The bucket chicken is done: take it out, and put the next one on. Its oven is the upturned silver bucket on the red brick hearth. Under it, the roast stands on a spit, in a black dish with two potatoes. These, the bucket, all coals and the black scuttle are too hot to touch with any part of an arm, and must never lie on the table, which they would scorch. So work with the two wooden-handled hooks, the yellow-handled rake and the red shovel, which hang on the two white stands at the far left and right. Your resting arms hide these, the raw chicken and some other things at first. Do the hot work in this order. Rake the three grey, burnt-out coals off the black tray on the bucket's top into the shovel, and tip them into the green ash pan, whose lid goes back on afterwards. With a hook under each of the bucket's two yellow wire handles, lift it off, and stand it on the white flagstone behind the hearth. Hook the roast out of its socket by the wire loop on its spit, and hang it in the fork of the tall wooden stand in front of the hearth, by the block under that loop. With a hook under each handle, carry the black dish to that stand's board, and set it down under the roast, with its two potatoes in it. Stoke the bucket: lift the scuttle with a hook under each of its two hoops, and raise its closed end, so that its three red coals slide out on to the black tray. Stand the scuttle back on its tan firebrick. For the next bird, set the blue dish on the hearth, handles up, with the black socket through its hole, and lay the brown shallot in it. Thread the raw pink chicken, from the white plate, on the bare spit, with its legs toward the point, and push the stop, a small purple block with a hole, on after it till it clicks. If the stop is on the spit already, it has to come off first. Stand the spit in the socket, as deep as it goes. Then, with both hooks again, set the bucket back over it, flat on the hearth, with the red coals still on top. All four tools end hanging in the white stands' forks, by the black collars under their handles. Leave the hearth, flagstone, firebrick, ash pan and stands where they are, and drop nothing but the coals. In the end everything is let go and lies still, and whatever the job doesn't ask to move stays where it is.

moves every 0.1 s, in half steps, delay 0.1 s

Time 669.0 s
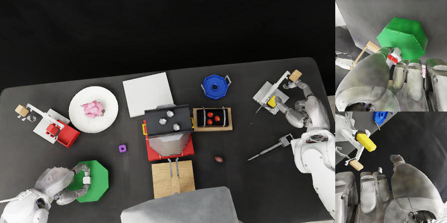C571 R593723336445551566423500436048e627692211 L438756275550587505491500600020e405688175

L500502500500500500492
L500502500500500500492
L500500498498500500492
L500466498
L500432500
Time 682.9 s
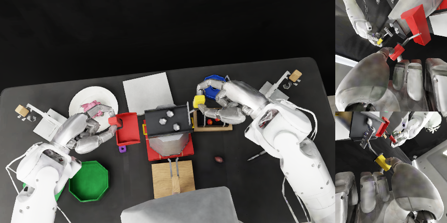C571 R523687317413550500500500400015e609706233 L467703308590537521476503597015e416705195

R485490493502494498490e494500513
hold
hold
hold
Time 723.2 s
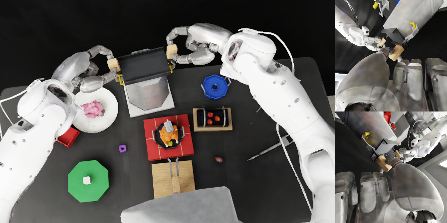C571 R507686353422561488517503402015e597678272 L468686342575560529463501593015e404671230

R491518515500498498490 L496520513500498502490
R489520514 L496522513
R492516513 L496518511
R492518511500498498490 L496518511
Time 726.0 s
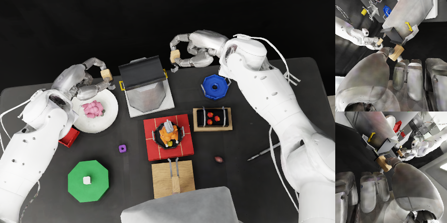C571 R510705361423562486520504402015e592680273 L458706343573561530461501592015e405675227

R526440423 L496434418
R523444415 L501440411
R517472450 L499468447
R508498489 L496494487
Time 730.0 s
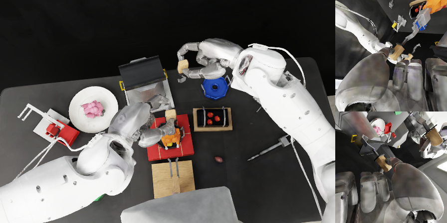C571 R515694346423562487520504402015e606681266 L505686306577561519476501597015e404639233

L500494476500526500490
L500496478500524500490
L500498488500514500490
L500498488500514500490
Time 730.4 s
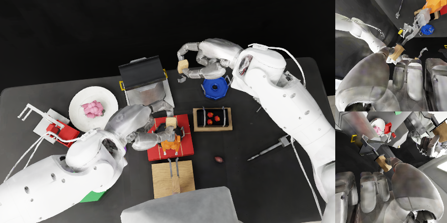C571 R515694346423562487520504402015e606681266 L505685302579561507491501600015e402640230

L501496482500518500490
L501496484500516500490
L500498486500516500490
L500498488500516500490
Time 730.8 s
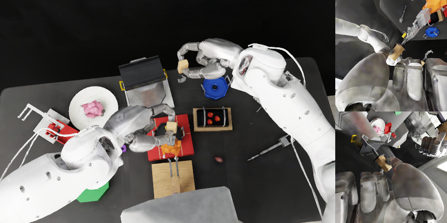C571 R515694346423562487520504402015e606681266 L505685299579561497503501600015e402640229

L500498488500514500490
L502498490500512500490
L502498490500510500490
L500498490500510500490
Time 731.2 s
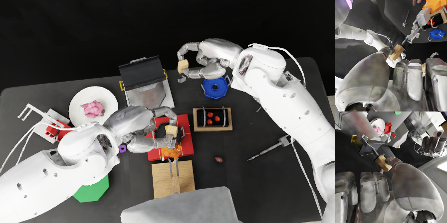C571 R515694346423562487520504402015e606681266 L505685296578561489513501599015e402640229

L500498490500510498490
L501498492500508498490
L501498494500508500490
L499498494500508500490
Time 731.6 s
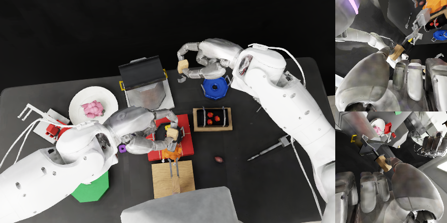C571 R515694346423562487520504402015e606681266 L506684294577561484520501598015e401640229

L501500494
L501500494500504500490
L501498494500506500490
L501498492500508500490
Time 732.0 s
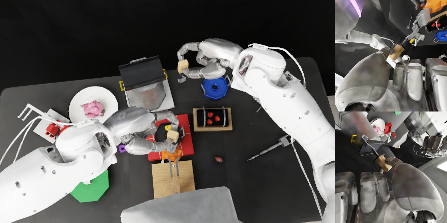C571 R515694346423562487520504402015e606681266 L506684293577561481524501597015e402639229

L501498492500508500490
L499498494500508500490
L499498494500508500490
L501498492500508500490
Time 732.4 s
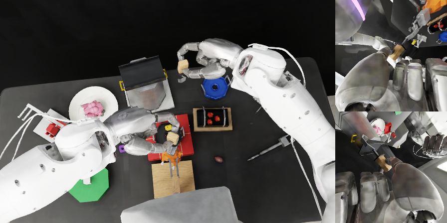C571 R515694346423562487520504402015e606681266 L506684292576561477529501596015e402639229

L501500494
hold
hold
hold
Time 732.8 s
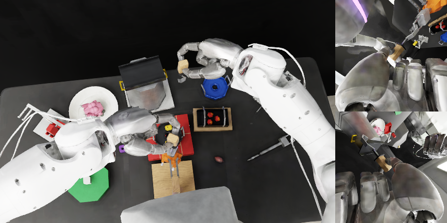C571 R515694346423562487520504402015e606681266 L506684291575561475531501595015e402639229

hold
L502500490
L504500478
L502500476
L500500478
L502500478
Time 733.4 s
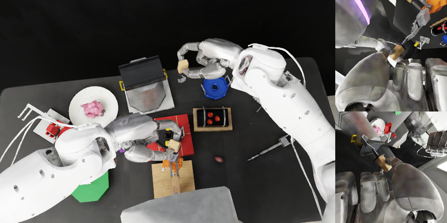C571 R515694346423562487520504402015e606681266 L506684287575561475532501595015e401639227

L502500476
L502500476
L502500478
L501504482
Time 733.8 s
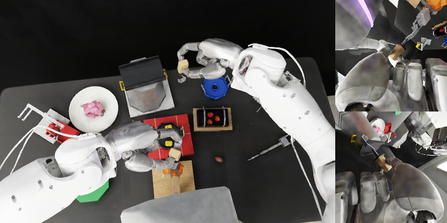C571 R515694346423562487520504402015e606681266 L507684282575561475532501595015e399640224

L500508486
L499512492
L500516498
L498516502
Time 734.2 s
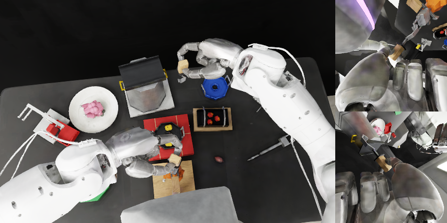C571 R515694346423562487520504402015e606681266 L507686279575561475531501595015e398641223

L496516501
L489508506
L483502507
L487500506
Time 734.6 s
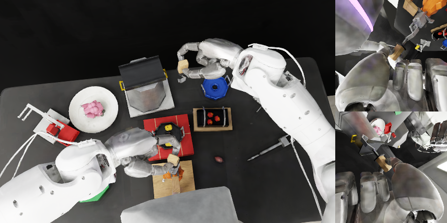C571 R515694346423562487520504402015e606681266 L505688280575561475531501595015e398642223

L487500506
L485500505
L487500506
L491500505
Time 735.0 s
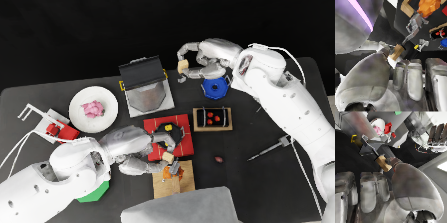C571 R515694346423562487520504402015e606681266 L502688281575561475531501595015e397642221

L476488510
L458474517
L473480514
L493494505
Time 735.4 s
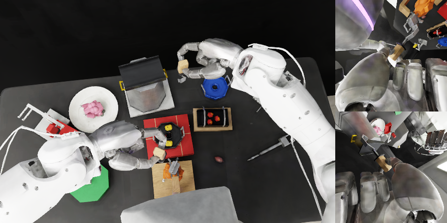C571 R515694346423562487520504402015e606681266 L497685284575561475531501595015e397642218

hold
hold
L498506510500498498490e501504504
L494526533499488494490e503514515
L485556562496474487490e506530525
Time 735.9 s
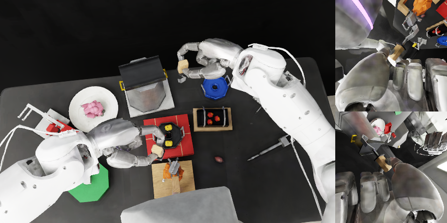C571 R515694346423562487520504402015e606681266 L496686286576560477529500596015e397643219

L474586581495464485490e509546532
L465614583496460487490e512560535
L457632572496458489490e515568531
L454638555495458491490e516570523
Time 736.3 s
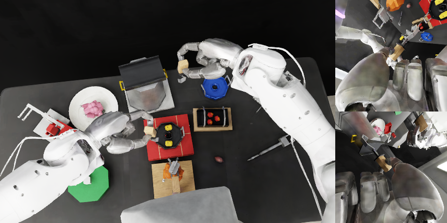C571 R515694346423562487520504402015e606681266 L490705303585552498502500600015e399653225

L455630535497462495490e516566515
L462608518498472500490e513554508
L477566506500484502490e510532504
L494524501500494500490e504512501
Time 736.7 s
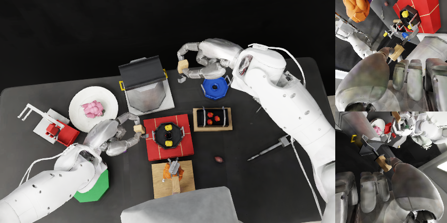C571 R515694346423562487520504402015e606681266 L481729310585550518478502598015e401664228

L500506500
hold
hold
hold
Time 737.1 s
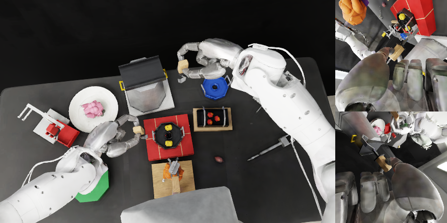C571 R515694346423562487520504402015e607681264 L481731310585550519477502597015e402666228

hold
R505512497e505504495
R513546482499504504490e518516477
R523586461499510508490e537530452
R533614439496514510490e549536431
R541622418496516511490e555530418
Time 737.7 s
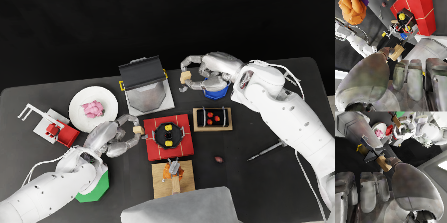C571 R518707341420559490515504401015e611685259 L481731310585550519477502597015e402666228

R543616406496514510490e555520416
R539596403495512507490e548508425
R533568418497510508490e537500439
R522540447497508504490e523496463
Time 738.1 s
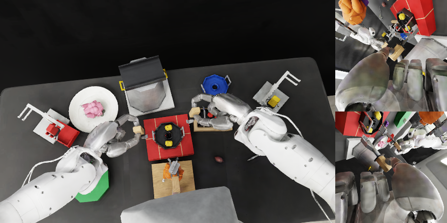C571 R525728322415553497505502400015e621688243 L481731310585550519477502597015e402666228

R508516479e509498485
R503502496
hold
hold
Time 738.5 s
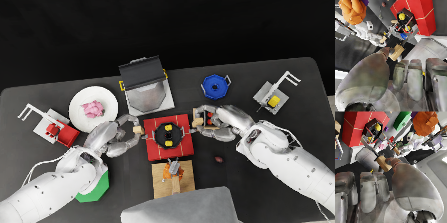C571 R527731317415552498503501400015e623688239 L481731310585550519477502597015e402666229

hold
R490504500502498500490 L510504502
R480508499504496499490 L518508501
R484506499 L514506500
R486502500 L514502502
R482500497 L516500503
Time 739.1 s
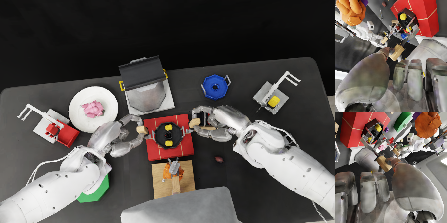C571 R525733317415552498504503400015e622690240 L484732310585550519477502597015e403667230

R484498497 L516500503
R486496498 L514498502
R486492498 L514494500
R488492498 L512494500
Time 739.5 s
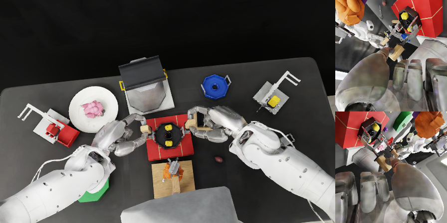C571 R521732316415552498504503400015e621691241 L487732310585550519477502597015e404667231

R494488501 L506488501
R498482500 L500482500
R502470500 L498470500
R502460500 L500460500
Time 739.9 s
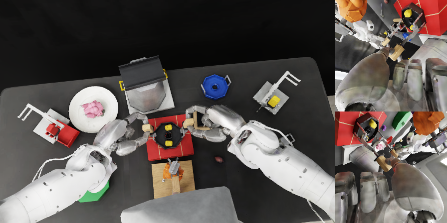C571 R520729316415552498504503400015e621690241 L488729310585550519477502597015e404666231

R500474502 L500476502
R500494500 L498494502
hold
hold
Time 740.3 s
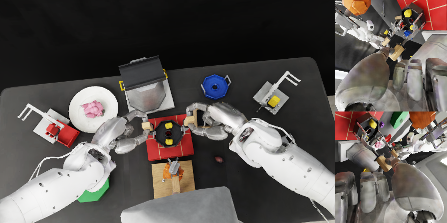C571 R520725316415552498504503400015e623688241 L488724311585550519477502597015e402664230

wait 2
R502500490 L500500490498502500490
R501500480 L501500480
R504502476 L502500476
R505502474500502500490 L500500476500500498490
R505502474 L500500478
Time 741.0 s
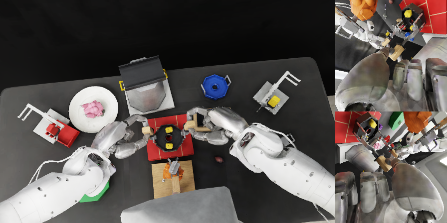C571 R521725312415552498504503400015e624687239 L488724307585549518478503597015e401663228

R504502476 L500502476
R504502476 L500502476500502498490
R502502476 L500502478
R503502474500502500490 L502500478
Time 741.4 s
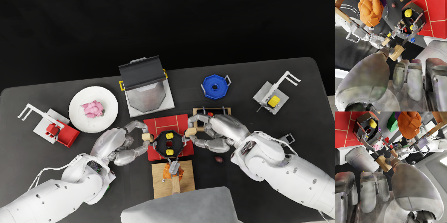C571 R521725306415552499503503400015e627685236 L488725301586548517479503598015e400663225

R505502474 L502500476500500498490
R504504476 L500502476
R504504476 L500502476500502498490
R502506476 L502504478
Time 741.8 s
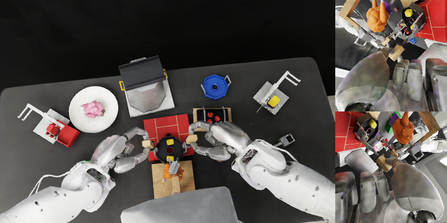C571 R522725302415552499503503400015e629684235 L488725297587547517479503598015e399663223

R502508476500502498490 L502508478
R504510478 L502510478
R504510478 L500510478500500498490
R502510476 L500510478
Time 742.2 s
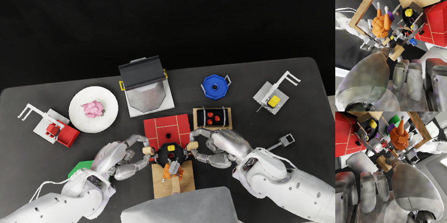C571 R522727297415553500502503400015e630683233 L489727292587547516480503598015e398664221

R502510476 L502510478
R504508476 L502508478500502498490
R504506476 L502506476
R502504476500502500490 L502504476
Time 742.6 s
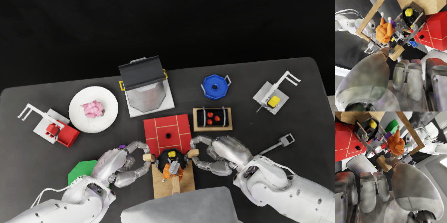C571 R523729292415553500502503400015e631681231 L489728287588546516481503598015e397665219

R502502476 L500502478500500498490
R504502476 L500502478
R504502476 L500502476
R503502474 L500502476500500498490
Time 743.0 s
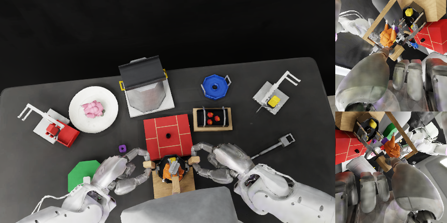C571 R524729286415552501501503400015e633679229 L489729282588545515481503598015e397665217

R503504474 L502502476
R503508480 L501506480
R502510486 L500510486
R501512492 L501514492
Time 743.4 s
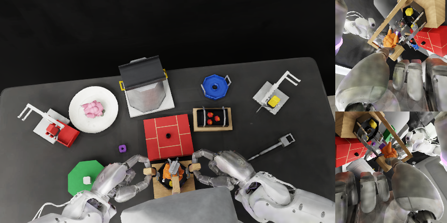C571 R524730282415552501501503400015e633678228 L490730278588544516481504598015e396665215

R500516498 L500518498
R508514501 L492516499
R514510500 L484510497e497508483
R522506502 L478506498e494504477
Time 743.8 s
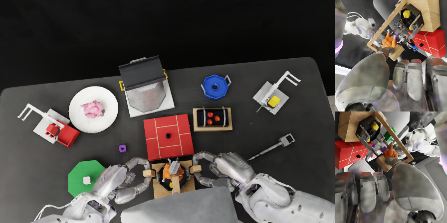C571 R525733281415552501501503400015e633679227 L489733277589544516481503598015e396666215

R524502502 L476504498
R530486503 L470484497
R534470504 L466470496
R541440509 L464440500
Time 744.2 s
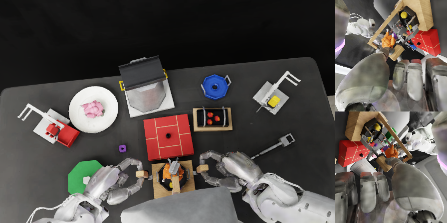C571 R531731282415552501501503400015e636672227 L483732276589544515481504598015e395665209

R546416514 L465416504
R542414540 L494422523
R536422561 L524436539
R533422569 L537440543
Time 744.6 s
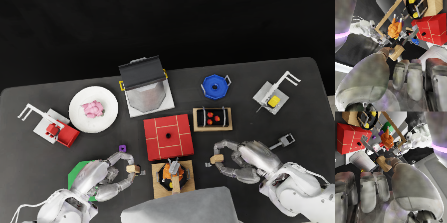C571 R539715288415552501501502400015e640656227 L480717279588544516481504598015e392659200

R532422571 L539440543
R519456540 L524466525
R505488509 L507490505
hold
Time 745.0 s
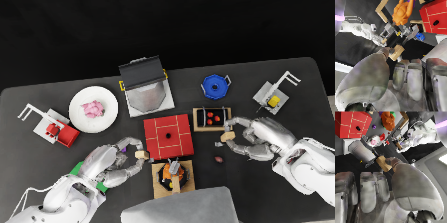C571 R544703299415552501501503400015e640649227 L486707286588544516481503598015e393658205

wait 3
R502504511502500498490e500510502
R504516535507498495490e499540508
R509528566512496492490e491578515
R518542593512498488490e483608517
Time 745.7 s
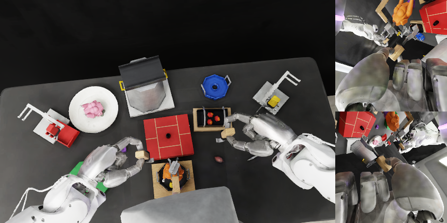C571 R545706304417555502502507400015e639655228 L486707286588544516481503598015e393658205

R533568601505506485490e471622515
R543578601498512486490e459620513
R548586584492514486490e454608508
R541580558490514490490e457584505
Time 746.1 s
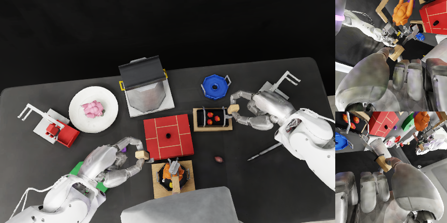C571 R554720325424565508498509400015e633677231 L486707286588544516481503598015e393658205

R523554530491510494490e469552501
R506522511496504499490e488520500
R502504502
hold
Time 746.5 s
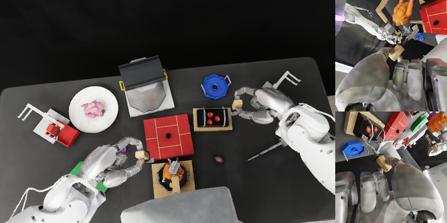C571 R558729331427568509493505400015e628687232 L486707286588544516481503598015e393658205

hold
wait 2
L503504505502504500490e501502508
L509516518503508507490e505508527
L518530536504512513490e512518549
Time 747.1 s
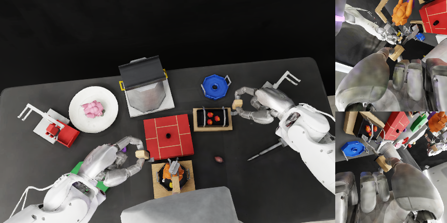C571 R558729331427568509492505400015e628687232 L486708287588545514483502598015e393659208

L531540552505514517490e522528569
L547546567507516519490e534540585
L563546580507518519490e547552591
L576542586505516515490e561564592
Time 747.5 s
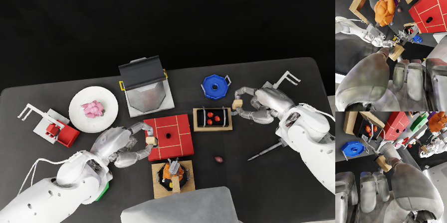C571 R558729331427568509492505400015e628687232 L493717300583556508493496600015e399666222

L586538588504510511490e575572584
L595536584503504507490e585576574
L596534576499502504490e593576559
L591532563494498501490e594572545
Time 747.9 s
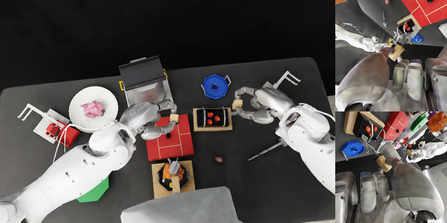C571 R558729331427568509492505400015e628687232 L512725321578563505499493600015e417682239

L579532548490496498490e588564530
L565530536490496496490e578552518
L551526521490496496490e559538510
L531516509494496497490e536522504
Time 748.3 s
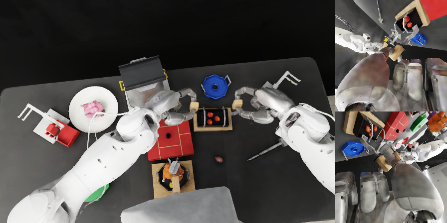C571 R558729331427568509492505400015e628687232 L526732330579562503495500600015e431692244

L511506504e514508500
hold
hold
hold
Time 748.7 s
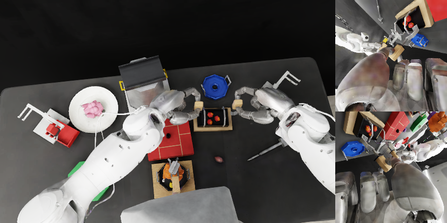C571 R558729331427568509492505400015e628687232 L527732330579561504494501600015e435694245

hold
R498510500 L502500498
R496520499 L504504499
R490522500 L510506500
R486518500 L514504498
R490510500 L511502498
